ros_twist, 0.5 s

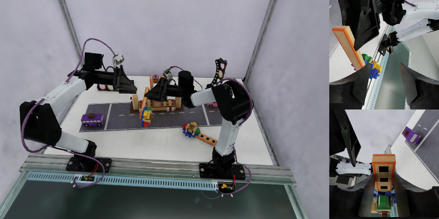R 261 47 225, 14 99 -3, 47 -9 -88, 31. L 210 96 300, 15 -97 -20, -60 -25 76, 53. Camera -459 -83 819, 72 5 -69, 6 -100 -1

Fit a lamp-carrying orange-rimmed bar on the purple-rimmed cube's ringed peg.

right_twist: {linear: {x: -0.027, y: -0.036, z: 0.033}, angular: {x: 0.18, y: 0.03, z: 0.05}}
right_gripper: {position: 0.000}
left_twist: {linear: {x: -0.005, y: -0.023, z: 0.000}, angular: {x: -0.02, y: 0.02, z: -0.02}}
left_gripper: {position: 0.053}
